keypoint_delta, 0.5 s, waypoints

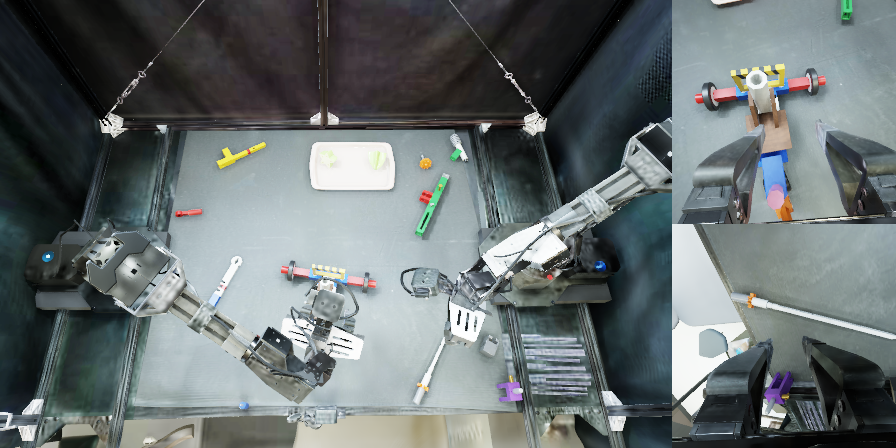R 244 858 148, -18 92 -34, 34 38 86, 25. L 6 856 196, 22 67 71, 96 -3 -27, 49. Camera 974, 1 91 42, 100 -2 0

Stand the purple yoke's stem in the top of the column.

R540480389610526558584497571 L509465481588452427639458488
